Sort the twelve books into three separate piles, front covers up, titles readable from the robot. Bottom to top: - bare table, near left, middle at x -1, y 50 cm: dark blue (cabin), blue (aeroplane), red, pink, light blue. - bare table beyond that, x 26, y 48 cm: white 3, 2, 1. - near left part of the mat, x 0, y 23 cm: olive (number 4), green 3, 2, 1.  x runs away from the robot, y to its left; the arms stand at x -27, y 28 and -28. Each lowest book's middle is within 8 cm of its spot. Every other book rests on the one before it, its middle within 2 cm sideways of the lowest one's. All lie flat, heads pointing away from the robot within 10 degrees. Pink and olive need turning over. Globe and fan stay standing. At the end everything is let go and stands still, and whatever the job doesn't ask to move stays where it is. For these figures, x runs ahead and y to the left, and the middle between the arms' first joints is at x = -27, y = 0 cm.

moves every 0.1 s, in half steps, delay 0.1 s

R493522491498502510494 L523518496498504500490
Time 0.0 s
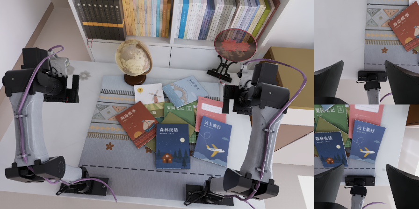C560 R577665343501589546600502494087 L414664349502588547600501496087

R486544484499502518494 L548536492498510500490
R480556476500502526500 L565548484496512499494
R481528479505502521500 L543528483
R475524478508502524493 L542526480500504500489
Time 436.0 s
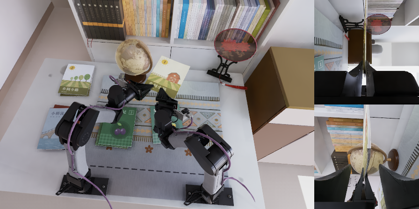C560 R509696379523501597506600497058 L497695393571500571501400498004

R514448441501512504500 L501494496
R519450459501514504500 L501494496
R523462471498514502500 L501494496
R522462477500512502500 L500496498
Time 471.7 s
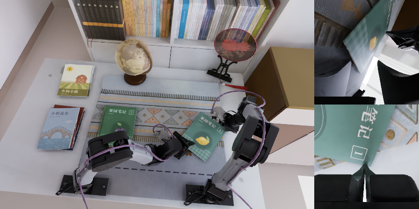C560 R593740353470595513537499593000 L547735330566552555539415535055

R487530490493500505500 L525496518505502497505
R487530490493500505500 L517486509510502489500
R487530490493500505500 L510480502513502484490
R487530490493500505500 L504474499515500480489
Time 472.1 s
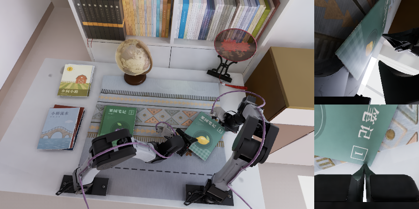C560 R593740353470595513537499593000 L550735333568546557535411530053

R487530490493500505500 L506468501516498476477
R487530490493500505500 L510460502519498473483
R486530490493500505500 L512462502517498472474
R486530490493500505500 L510468500514498474482
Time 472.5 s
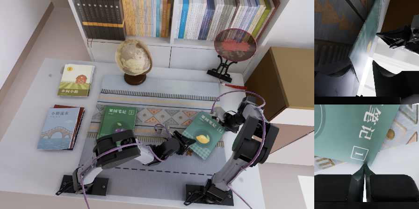C560 R593740353470595513537499593000 L550733334573534560526406522026

R487526490491500505500 L509476497512498478474
R487524490491500505500 L509480495509498481483
R489516492491500505500 L509478495504498487493
R490508496493500505500 L505492493499498496495
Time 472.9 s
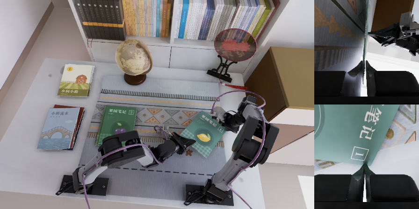C560 R593739353471595514537498593000 L551731335575522562516403515005

R492478499493500505520 L505482493
R494450501493500505520 L505472493497498495500
R501448516500500502515 L505468493497498495496
R509434532509500497513 L506454491497498493496
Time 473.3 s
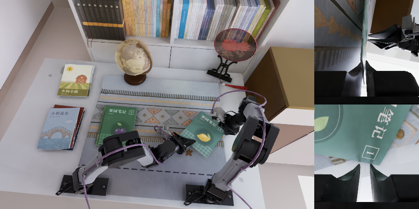C560 R592735349467594506537507593020 L551731335575523562516403516005

R507424530511500498513 L504442490499498494496
R507412530513500496520 L504434490499498494496
R509408532513500496513 L504428488499498492496
R509434530513500496507 L504436488500498490496
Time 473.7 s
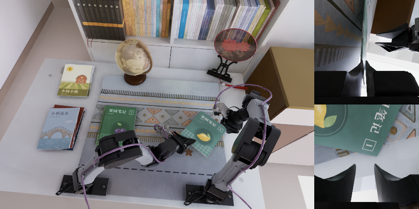C560 R592725350467594505537508592045 L550729335574526562520404518004

R507436530513500496513 L498424486502500488496
R504430523509500497513 L495410481504500487496
R506414525509500497520 L492396476505500485496
R507408530513500496513 L494388475507500485497
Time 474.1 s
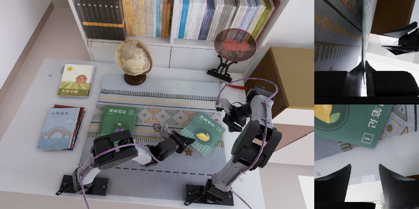C560 R592715350467594505537508592063 L548725334573528562521404518004

R506434527513500496507 L502398478507500483497
R504462523511500496500 L509404481508500479497
R503478519509500497500 L513416480506502479497
R503482517506500499500 L513422480503502480497
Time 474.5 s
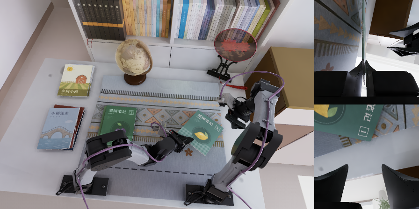C560 R592709351468594507537506593070 L546723334572529563523404517004

R503482519509500497500 L513420482504502478497
R503484519509500497500 L515420482504502478497
R502490514506500499500 L513426484503502480497
R500492510 L510444491503500484497
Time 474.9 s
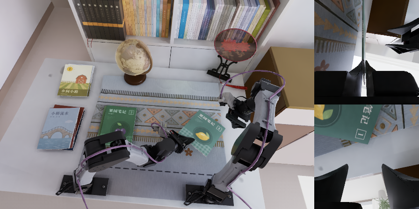C560 R593708352468594508537504593070 L548716332574524563518403515004

R499494508 L504470499500500490497
R497498504 L502492500
L500498500
hold
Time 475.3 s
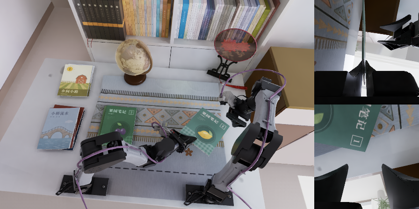C560 R593707353468594510537503593070 L548713332575521563514402515004

R479492503499508508500 L477494518
R459484505495516515500 L453490537502502498497
R448480508495520519500 L442486547
R438480506492524523500 L434486554505502497497
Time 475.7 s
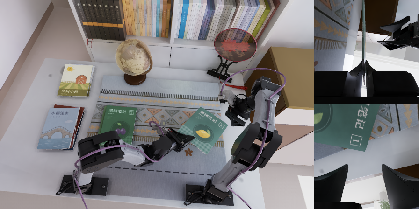C560 R589705354464593511542505591070 L542711336574519564512402516004

R437480504490526525500 L434488546506506499497
R439478502490526525500 L437494536506510501497
R439478502488526524500 L436492534506510501497
R439478502488526524500 L432490531506512501497
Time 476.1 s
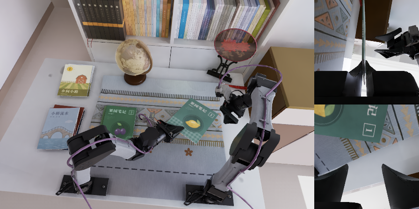C560 R580702355455589512551514585070 L531708345574516566508401514004

R441478502488526524500 L435490528506512501497
R441478500486526524500 L435488528508512501497
R439476500484528524500 L435488526508512499497
R441476500486526524500 L437490524508512499497
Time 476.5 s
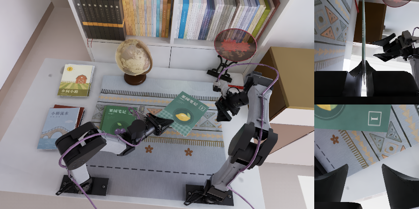C560 R572699356448584513559525577070 L519705352574512566506401512004

R443476499484526524500 L439490528506514499497
R443474499484528524500 L438488530506514501497
R445474501484526522500 L443488529506514499497
R447474501484526524500 L445486529508514499497
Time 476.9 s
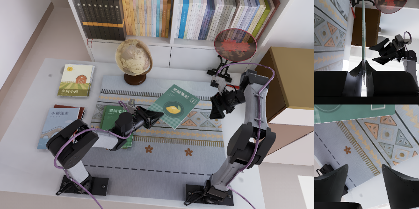C560 R564696356440579513565537567070 L507701360574508566503400509004

R447474503484528524500 L444490531506516499497
R451474504486526522500 L446490532506514499497
R450474506484526522500 L449484536508514499497
R449478504482526523500 L451478541509516497497
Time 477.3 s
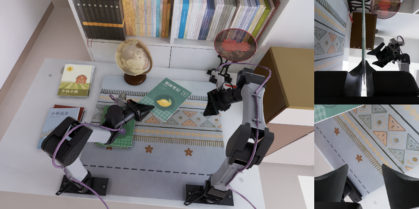C560 R557693357435574516568548555070 L496700367575506565501400508004

R453482504482526521500 L454476545511514498497
R453482502480528523500 L452480547509514497497
R451484500478528525500 L448492546506514499497
R452490496476526524500 L448498546504514501497
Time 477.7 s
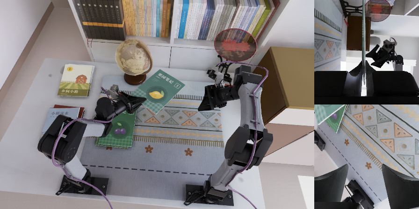C560 R551689360431569522570557544070 L487694375576500564498400503004

R449490500473528528500 L469506529502512500497
R445488503471532530500 L490510511500512502497
R442484505468536533500 L504516503498512502497
R442482505466538535500 L501516506498508502497
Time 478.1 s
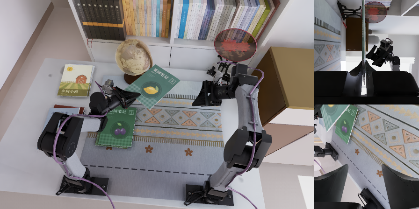C560 R544686364427562529568567530070 L483692377578499562498400501004

R446482505464538537500 L500516510498506502497
R448484506462538536500 L498516512
R450486508459538538495 L499512508
R452488508459536538495 L497506504
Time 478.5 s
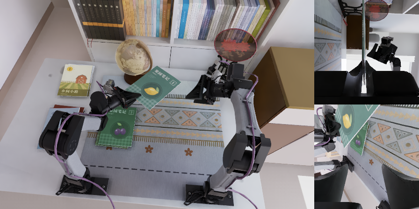C560 R537682369424552538560579512068 L483694378580500561498400502004

R467496501465526529500
R472500499465524527500
R475500504472524524500
R475502504474522524500
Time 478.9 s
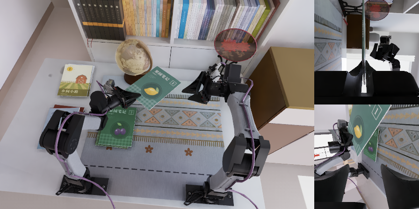C560 R533679372422545544549587497065 L483694378580500560498400502004

R482506497475516518500
R486510498477514517500
R486510500482514513500
R486510500482514513500
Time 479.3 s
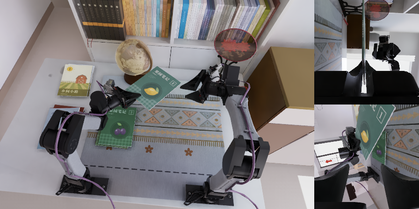C560 R531677374422541547540591488065 L483694378580500560498400502004

R486508502482514513500
R489510504482514513500
R491516503484512510500
R494520497485510506500
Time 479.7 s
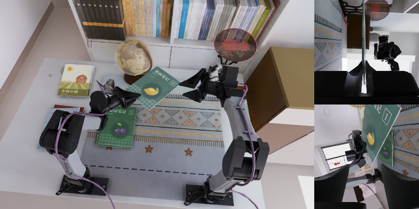C560 R529675375422538550533593482065 L483694378580500560498400502004

R497522495488506502500
R499522496492504499500
R499522496494504497500
R499522496494504497500
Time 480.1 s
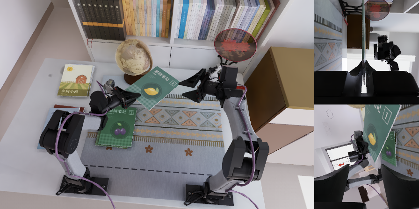C560 R529676375422538550531593478065 L483694378580500560498400502004

R500518498
R502512498
R500506500
R500502500
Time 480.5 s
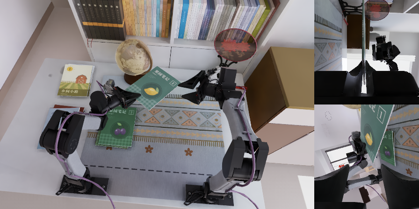C560 R529678375423540550532592476065 L483694378580500560498400502004

hold
hold
R490524509508498513500
R481550519514498527500
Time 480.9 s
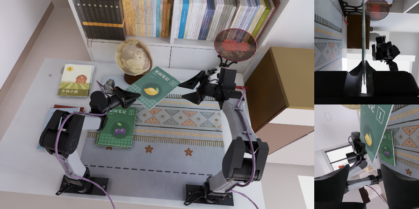C560 R529678377423536553531593482065 L483694378580500560498400502004

R479554505500496526500
R470568499489496531500
R464576512496496536500
R468580509487494532500
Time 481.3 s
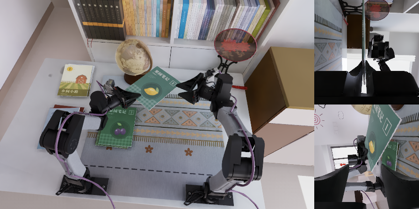C560 R525682380419514558519598503065 L483694378580500560498400502004

R462586512474494532495
R453568525485496532495
R446552532487496528487
R448554534478500523490
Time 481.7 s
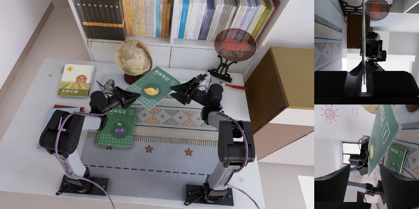C560 R516690382415500553504600507057 L483694378580500560498400502004

R464540535479504515474
R476522537487506508479
R493510533491506503468
R499506530498504502480
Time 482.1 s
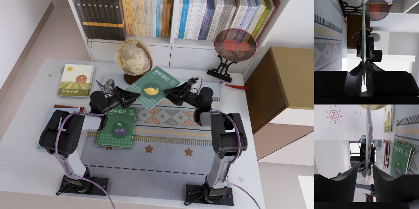C560 R511694384415499553498600499022 L483694378580500560498400502004

R502510527498504502489
R500508524 L500504500
R500508524
R500508524 L500504500
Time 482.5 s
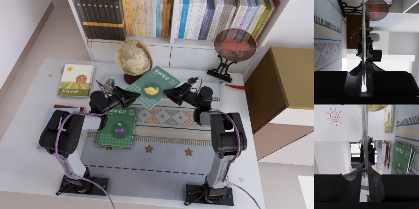C560 R511694385415499553498600498011 L483694379580499560498400501004

R501508516498502500489
R501506508498502500489
R501500504 L500504498
R501498504
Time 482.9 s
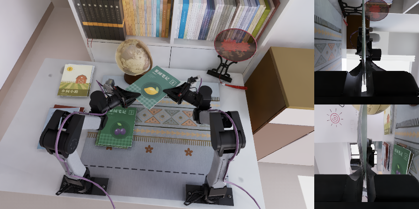C560 R511695386416499554497600497004 L482694379580499560498400502004

R501498504
R501498504
R501498504
L502502498500500502517
L502502498500500502517
L500502498500502500513
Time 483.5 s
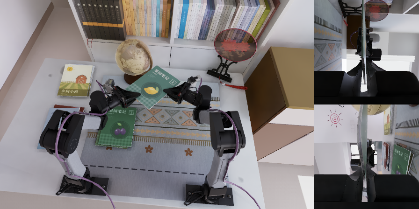C560 R511695387416500555497600497004 L482694379580500560499400502019

L500498498
R499500496
R499500496
R499500496 L497498495500500500522
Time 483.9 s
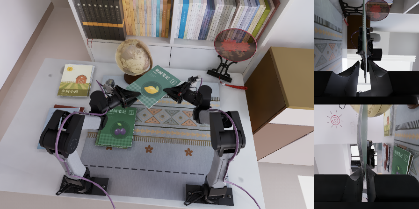C560 R511695387417500555497600497004 L483694379580500560499400502020

R499500496 L491500490500500500522
L470498475500500500528
L448500457500500500517
L438478445500500500511
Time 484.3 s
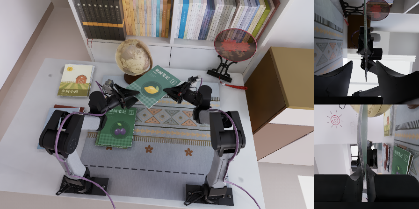C560 R511695387417500555497600497004 L479696377579501561499400503057

L442452444
L459448451
L472450459504504499500
L483460467
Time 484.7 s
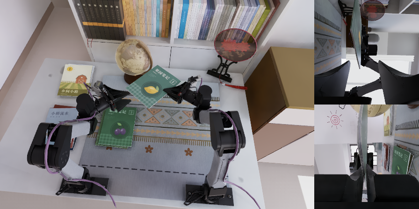C560 R511695387417500555497600497004 L470687371579499561498400501059

L486464473
L491472480
L492472485
L492474487
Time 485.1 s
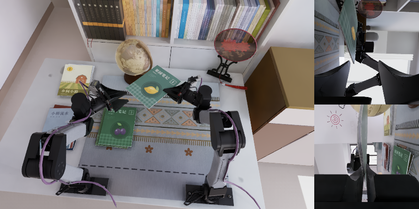C560 R511695387416500555497600497004 L469684368580500560498400503059

L490468488
L491464490
L493464493
L493462495
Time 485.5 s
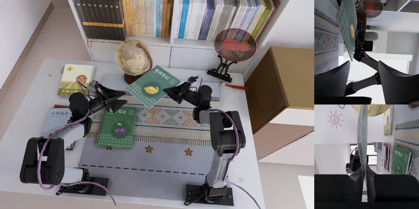C560 R511695387416500555498600497004 L468681367580501560498400504059

L493462495
L493466495
L494472497
L496476497
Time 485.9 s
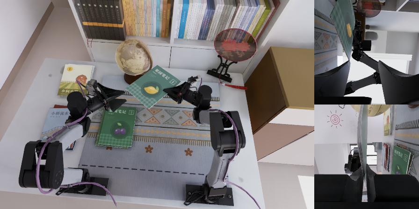C560 R511695387416500555498600497004 L467679367580501560498400503059

L496478497
L496480497
L496478497
L498482500
